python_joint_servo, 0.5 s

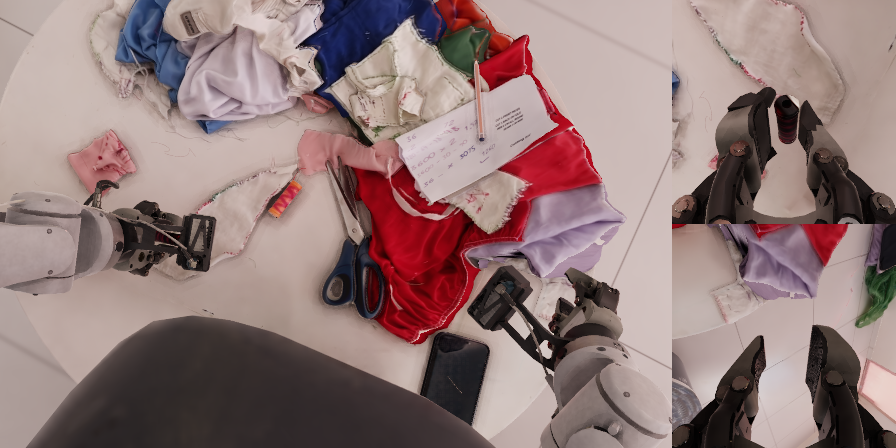R joints -88 -49 72 -128 -90 -42 64, 386 -222 224, 58 10 -81, 81 -14 57, 33. L joints 78 -17 -31 -114 73 -9 -26, 249 275 87, 32 -27 -91, -93 -28 -24, 17. Camera 192 -1 1118, 16 8 -98, 42 -91 0
right.servo_j([-1.530, -0.848, 1.250, -2.230, -1.573, -0.730, 1.109])
right.gripper.move(0.033)
left.servo_j([1.357, -0.301, -0.536, -1.990, 1.273, -0.154, -0.457])
left.gripper.move(0.017)

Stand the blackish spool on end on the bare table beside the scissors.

right.servo_j([-1.323, -0.616, 0.921, -2.220, -1.741, -0.984, 0.919])
right.gripper.move(0.032)
left.servo_j([1.540, -0.427, -0.518, -1.924, 1.213, 0.215, -0.029])
left.gripper.move(0.001)
